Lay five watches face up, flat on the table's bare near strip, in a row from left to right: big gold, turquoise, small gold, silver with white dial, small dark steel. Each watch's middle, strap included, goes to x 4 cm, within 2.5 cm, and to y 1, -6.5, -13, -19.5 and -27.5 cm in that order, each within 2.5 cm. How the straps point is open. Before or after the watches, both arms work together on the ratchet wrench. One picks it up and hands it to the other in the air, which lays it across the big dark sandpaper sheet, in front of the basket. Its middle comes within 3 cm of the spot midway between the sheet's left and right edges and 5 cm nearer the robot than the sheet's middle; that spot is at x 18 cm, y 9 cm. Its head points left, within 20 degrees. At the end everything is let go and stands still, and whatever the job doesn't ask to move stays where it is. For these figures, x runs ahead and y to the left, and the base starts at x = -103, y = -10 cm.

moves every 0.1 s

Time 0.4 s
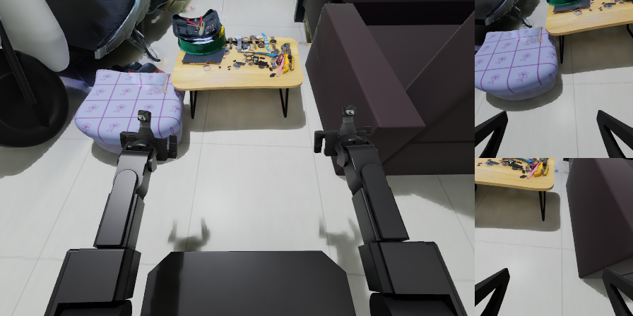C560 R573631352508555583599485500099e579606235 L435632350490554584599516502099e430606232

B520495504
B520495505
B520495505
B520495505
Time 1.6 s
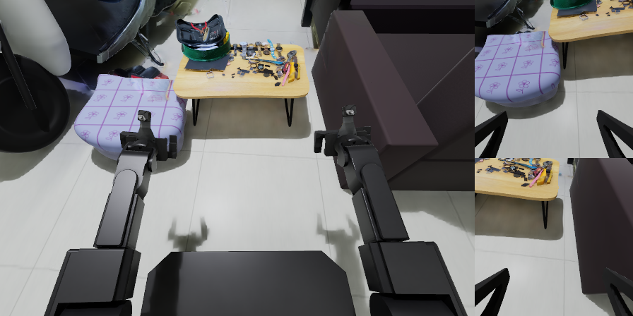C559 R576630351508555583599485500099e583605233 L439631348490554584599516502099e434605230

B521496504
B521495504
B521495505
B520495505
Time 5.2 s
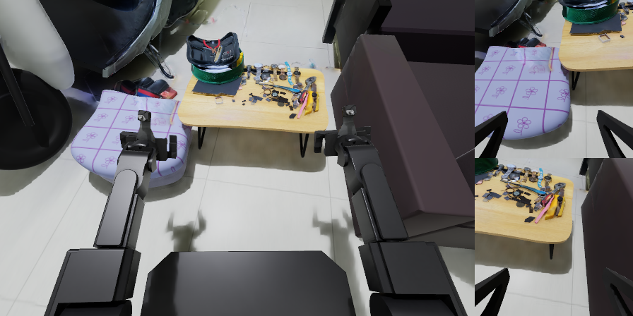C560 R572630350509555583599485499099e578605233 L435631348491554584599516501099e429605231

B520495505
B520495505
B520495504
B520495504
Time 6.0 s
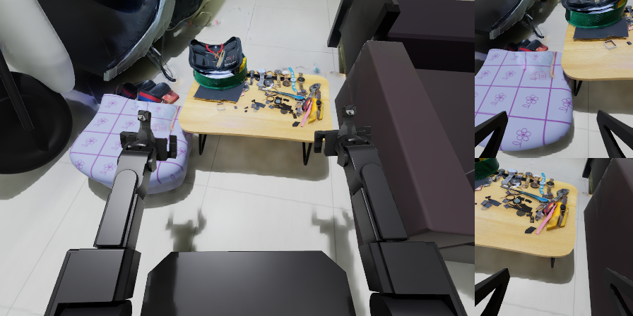C559 R572631353508555583599485500099e579606236 L435632350490554584599516502099e430606233

B520495505
B520495504
B520495504
B520495505
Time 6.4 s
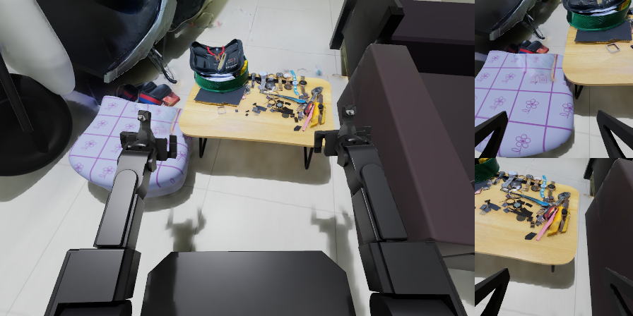C559 R578632353508555583599485501099e585607236 L440633349489554583599516503099e436607232

B520495505
B520495505
B520495505
B520495504
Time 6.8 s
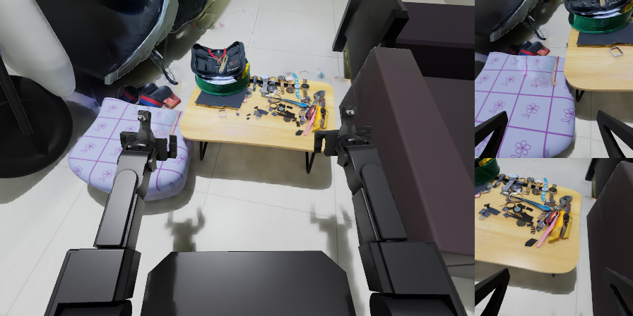C560 R573631351508555583599485500099e580606234 L436632348490554584599516502099e431606230

B520495504
B520495504
B520495505
B520495505
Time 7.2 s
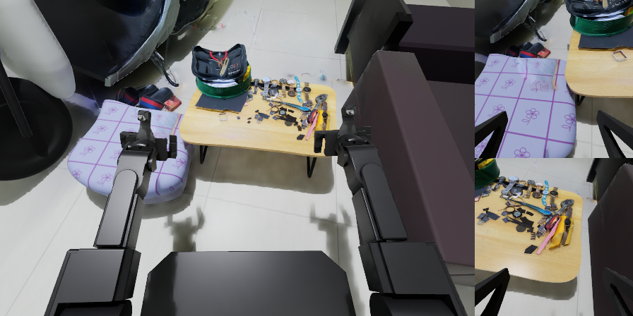C559 R575634355509555583599485499099e581609238 L438635353491554584599516501099e432609236

B520495505
B520495504
B520495504
B520495505
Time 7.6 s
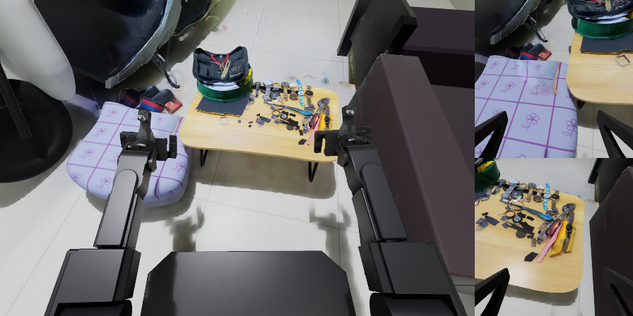C559 R572629352509555583599485500099e578605235 L435630350490554584599516502099e429604232

B520495505
B520495505
B520495505
B520495504
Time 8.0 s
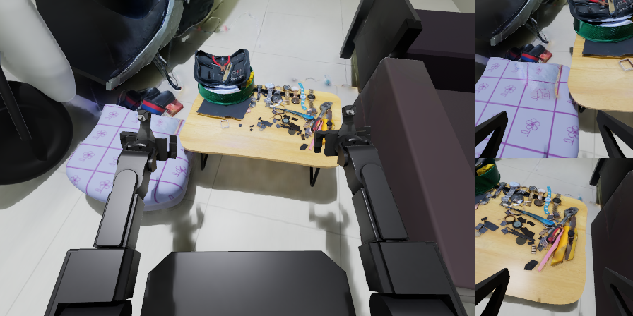C559 R574631353509555583599485499099e581606235 L437632350490554584599516501099e432606233

B520495504
B520495504
B520495505
B520495505
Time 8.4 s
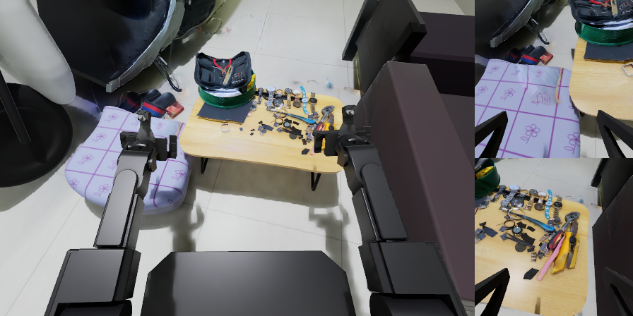C560 R576631348508555583599485500099e583607231 L439632345490554584599516502099e434607228

B520495505
B520495505
B520495504
B520495504
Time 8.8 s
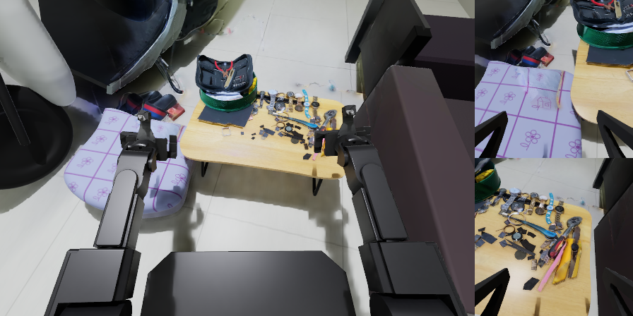C560 R573632351509555583599485500099e579607234 L435633348490554584599516501099e430607231

B520495504
B520495505
B520495505
B520495505
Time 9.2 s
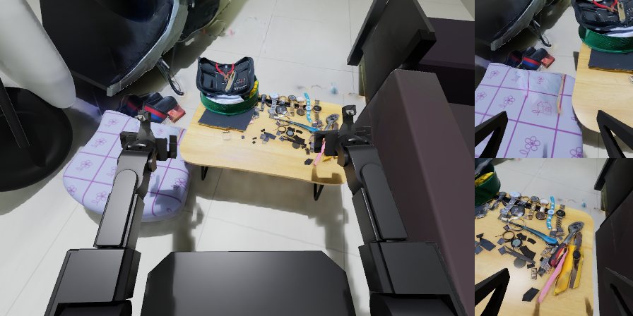C560 R572632350508555583599485500099e580607233 L435633347490554583599516502099e431607229

B520495505
B520495504
B520495504
B520495505
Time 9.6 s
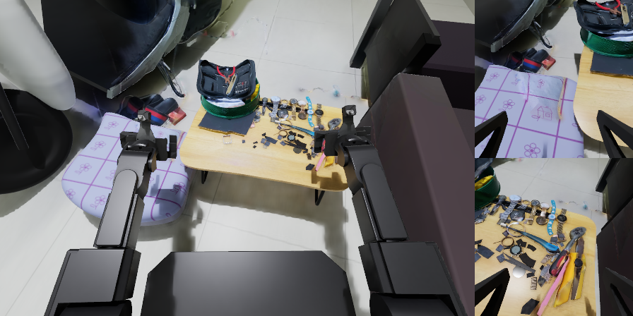C559 R578633349509555583599485499099e584609232 L441634347491554584599516501099e435609230

B520495505
B520496505
B520496505
B520496504
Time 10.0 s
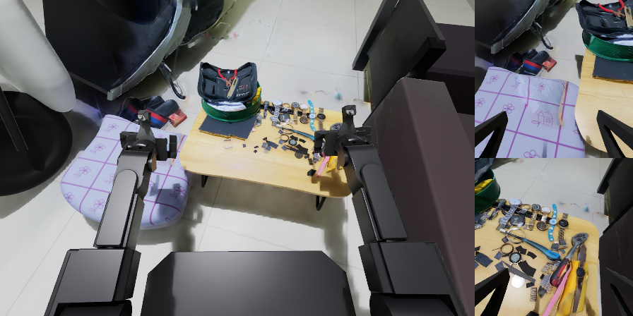C560 R573631353509555583599485499099e579606236 L436632351490554584599516501099e430606234

B520496504
B520496504
B520496504
B520496505
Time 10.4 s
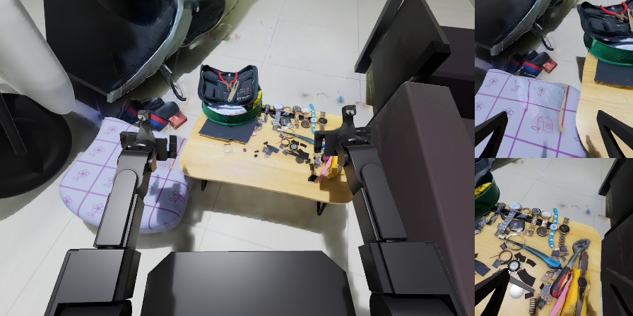C560 R574633349508555583599485500099e581608232 L437634347490554584599516502099e432608229

B520497505
B520497505
B520497505
B521497504
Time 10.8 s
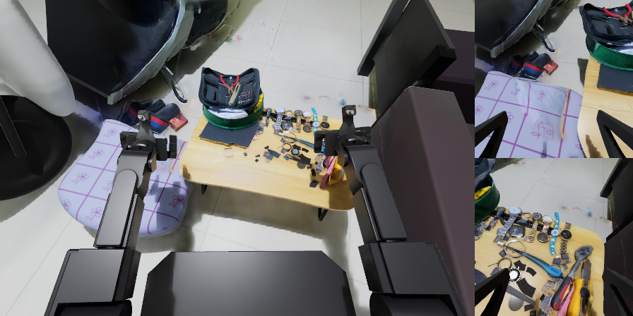C560 R576632350509555583599485499099e582607233 L438633348490554584599516501099e433607231

B521497504
B521497505
B521497505
B520497505
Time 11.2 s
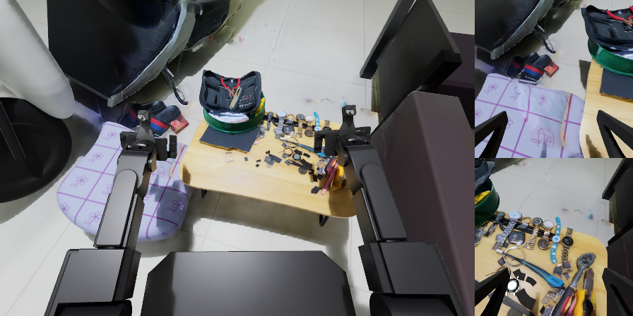C559 R572632351508555583599485500099e579607234 L435633348490554584599516502099e430607231

B520497504
B520497504
B520497504
B520497505
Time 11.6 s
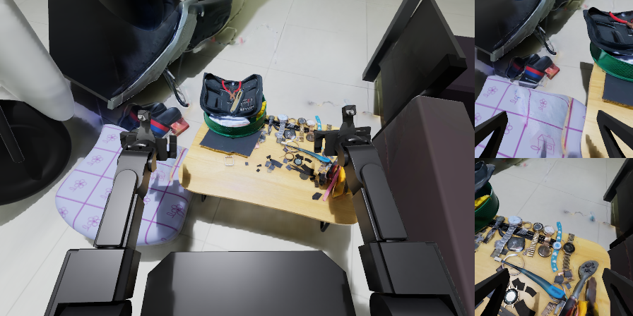C559 R575631352508555583599485500099e582606235 L438632349490554584599516502099e433606232

B521496505
B521496505
B521496505
B521497504
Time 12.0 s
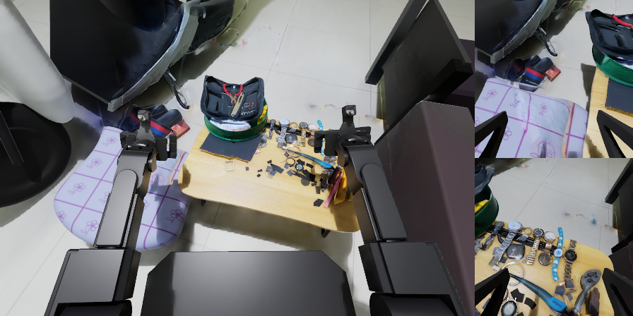C559 R575633349508555583599485500099e583608232 L438634345489554583599516502099e434608228

B520497504
B520497505
B520497505
B520497505
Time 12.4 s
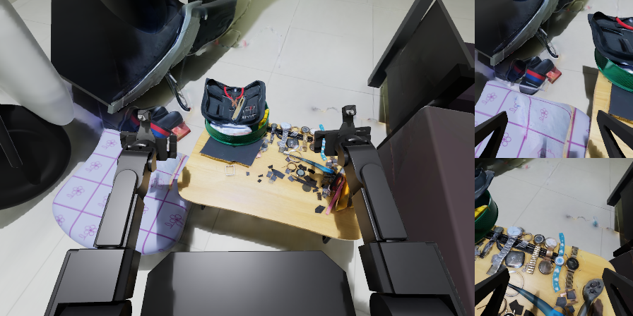C559 R575630352508555583599485500099e582605234 L437631348490554584599516502099e433605231

B520497505
B521497504
B521497504
B521497504
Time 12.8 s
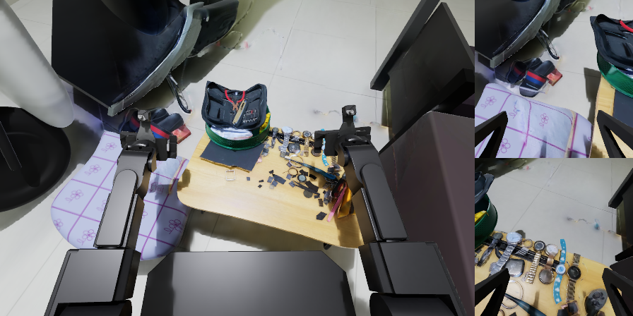C559 R573633352509555583599485499099e578608234 L435634350491554584599516501099e429608233

B521497505
B520497505
B520497505
B520497504
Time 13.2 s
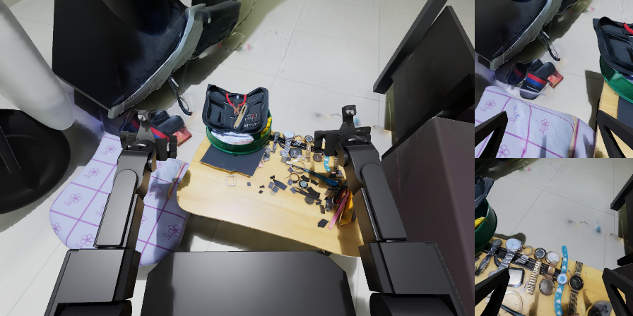C559 R575633351508555583599485500099e582609234 L438634349490554584599516502099e433609231

B515497503
B511498502
B506499501
hold
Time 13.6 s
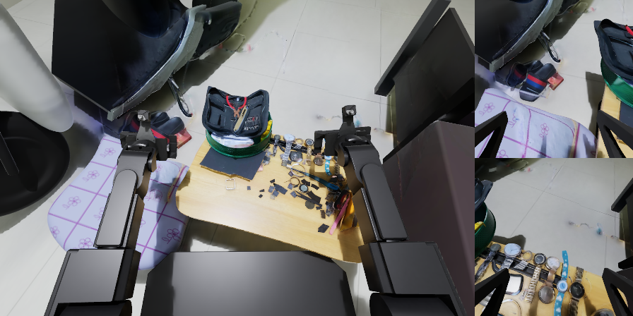C560 R571633346509555583599485499099e577608229 L433634344491554584599516501099e428608227

hold
hold
R497503504496501501460
R494507507492503502460
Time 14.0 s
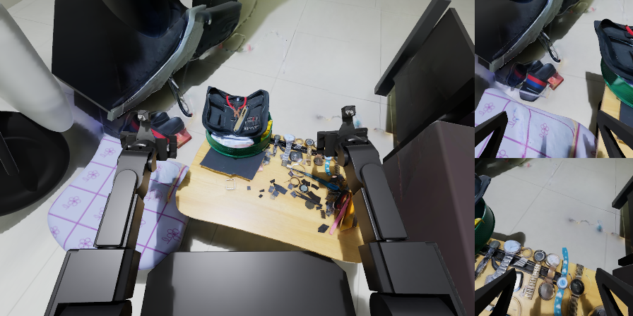C560 R571634346510558581599485498074e576608231 L433634344491554584599516501099e428608227

R490509515489504503460
R484510520487504505469
R482512522486504505484
R483515520485504505500
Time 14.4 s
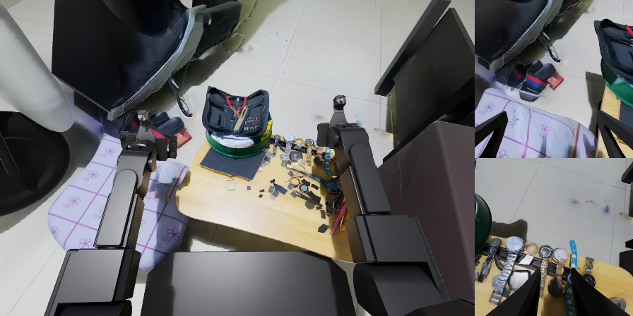C560 R568639352511574567599491494031e571607242 L433634344491554584599516501099e428608227

R482516518484504505500
R482517518484504505500
R482516519485504504500
R483516518484505504500
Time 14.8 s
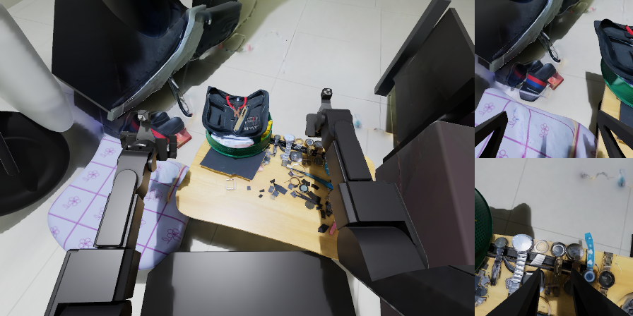C560 R562645358510587548599495488031e566602257 L433634344491554584599516501099e428608227

R483517517483505505500
R482518517483504505500
R484518515483505505500
R484519513482505505500
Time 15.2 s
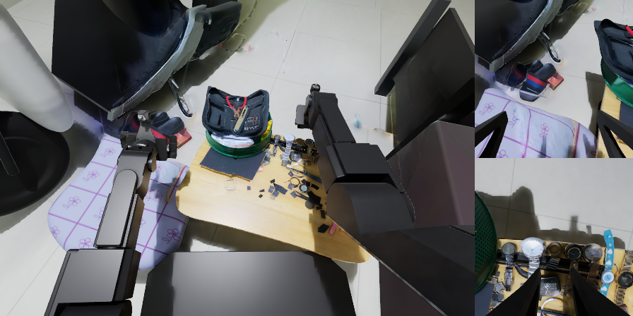C560 R557651365507596527598497482031e562592276 L433634344491554584599516501099e428608227

R482520512482504505500
R481502512481504506500
R486500502486503504500
R490503497492501502500e498488516
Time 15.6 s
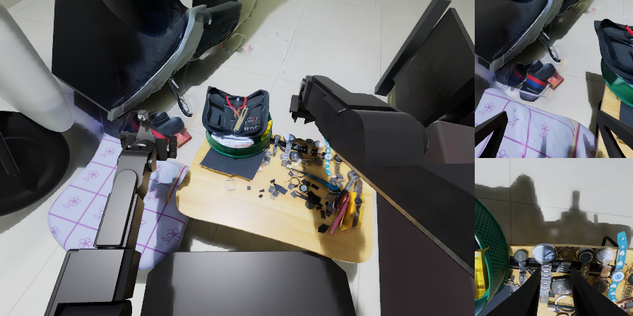C560 R553650371503599511597500477031e560572295 L433634344490555583599516501099e428608227

R492513490494500502500e498516497 Le498511501
R496529492e499500507 Le499511500
R492512498496501502500e498485518 L501505501e498513501
R498500496492499499500e498489515 L501507500
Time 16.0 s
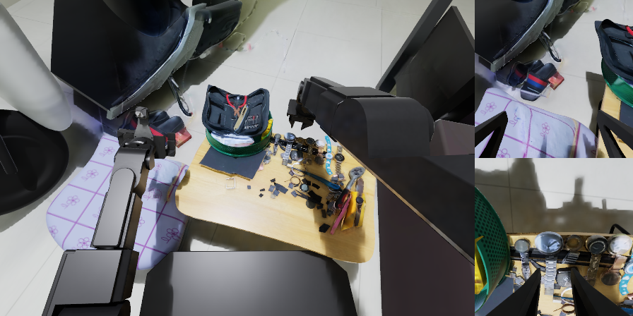C560 R554651367500600504597501476031e565566298 L437629344490555583599516502099e432606227

R499495511 L501505501
R498504505 L502502501
R498510501 L502501501
R498510501 L502500502
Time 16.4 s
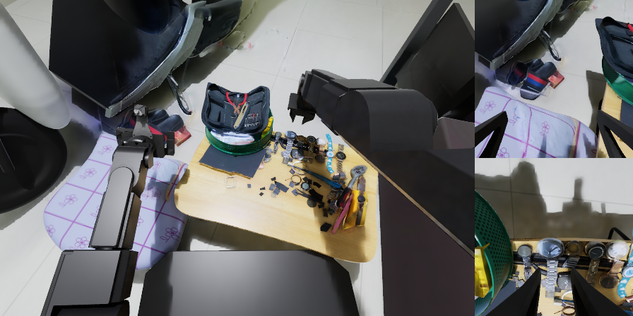C559 R554647379500600505597501476031e565563308 L437627352489555583599516502099e432606235

R498509501 L501499502
R498511501 L501499502
R494494504496501501500 L501498502
R495492504496502501500 L500498502
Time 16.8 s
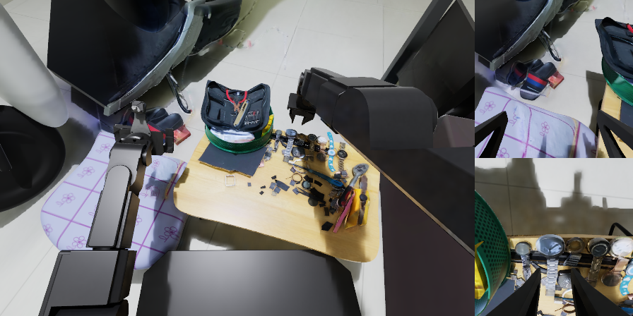C560 R552648370500600500597500475031e562565301 L436627345490554583599516501099e429609229

R497493511500500500500e498503505
R499504504 L500502500
R500512501
R500514500 L500502501
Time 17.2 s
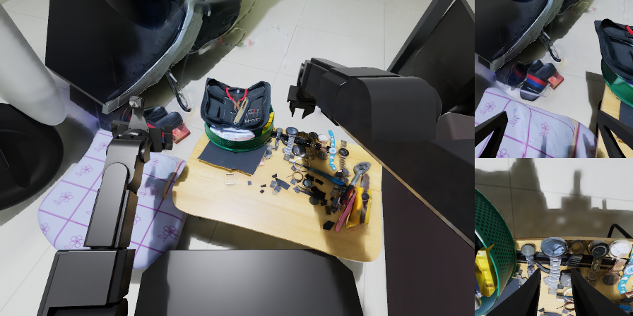C559 R552641374500600500597500476031e563560305 L437621347489554583599516502099e431606230

R500514500e500517498 L499502501
R500514500e500517498 L499503501
R500514501 L499502501
R498514492505501499500 L499503501
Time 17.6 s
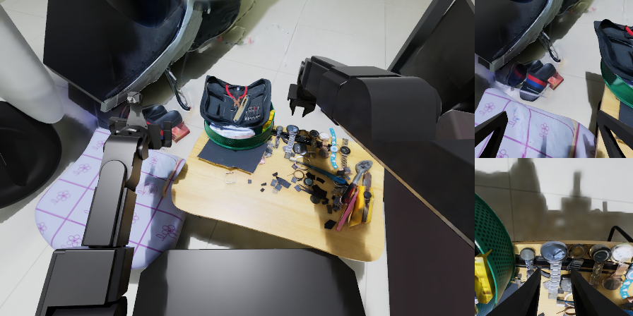C560 R550639375500600500597500476031e560563302 L434617347490554584599516502099e427605231

R496513486510501498500 L499503500
R492514479517500497500e493590433 L499503499
R490506478520499497500e492575434
R488495484522500498500 L499502499
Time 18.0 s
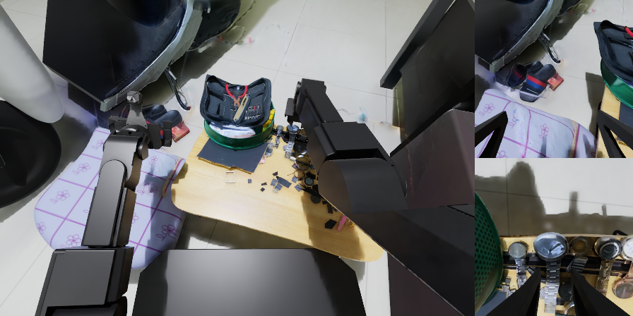C560 R548645367505598517597499475031e558586283 L434617347490554584599516502099e427605231

R493492488520500497500 L499502499
R495495491512500498500 L499502499
R498502495505500499500
R499507499e507505497
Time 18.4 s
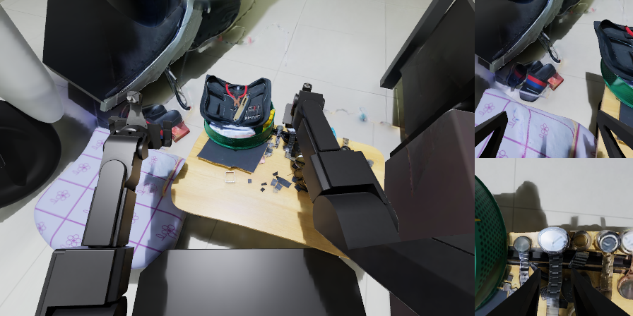C560 R546643364508594532597500475031e557595273 L434617347490554584599516502099e427605231

R499510497e508504498
R502512495500499499500
R508515495
R508517492
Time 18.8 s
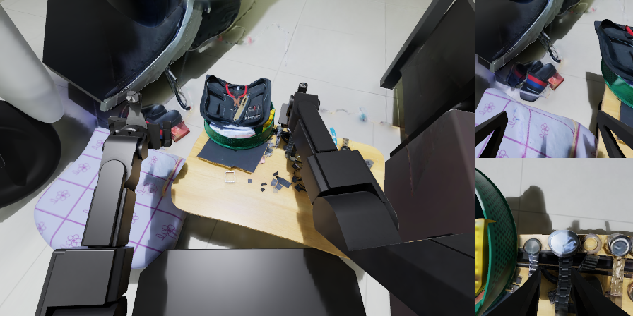C560 R544644365507593535597501476031e557595273 L434617347490554584599516502099e427605231

R508519491498501499500
R507515492
R506513491e509505497
R506510493e509505498
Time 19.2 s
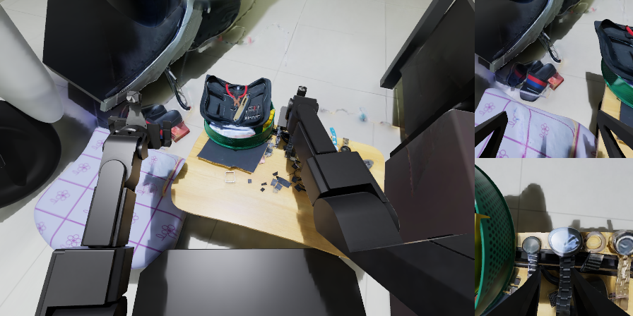C560 R543646365507594535597502476031e557595273 L434617347490554584599516502099e427605231

R509509494
R508509494
R507509494
R506508494
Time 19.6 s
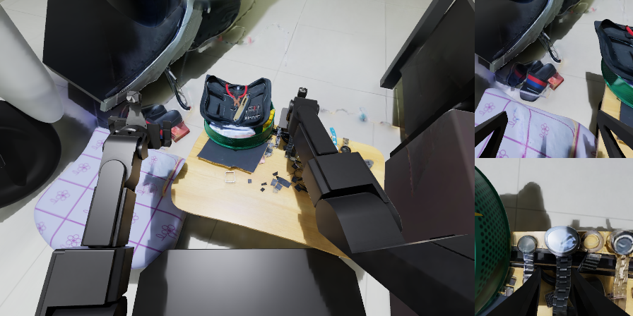C560 R545648364508594534597501476031e558595273 L434617347490554584599516502099e427605231

R504505496
R502502499
hold
hold
R503504500
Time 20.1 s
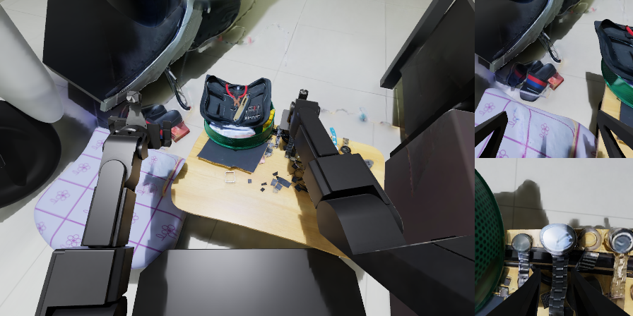C560 R545648363508594534597500476031e559595272 L434617347490554584599516502099e427605231

R506508500
R505510499
R501510500
R498508501
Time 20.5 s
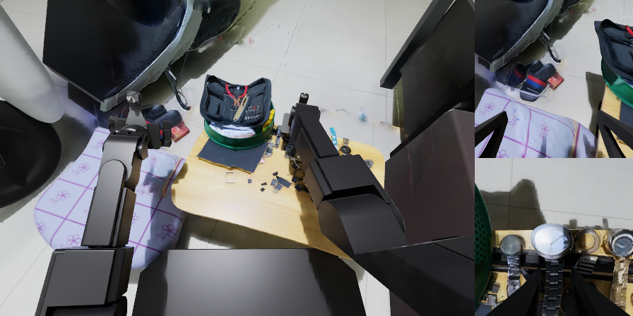C560 R547652363509594533597499476031e559595272 L434617347490554584599516502099e427605231

R498506501
R497505502
R497504503
R497505502e504496506
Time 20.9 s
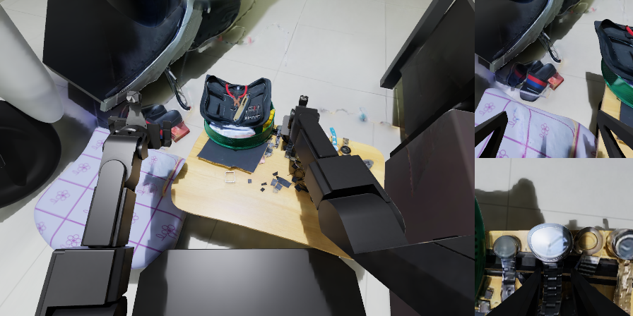C560 R547654363509593534597500475031e559595272 L434617347490554584599516502099e427605231

R496505500e504497506
R500504499
R499504499
R499504499
R499504498
R499504498
R500504498
R499504498
R500504498
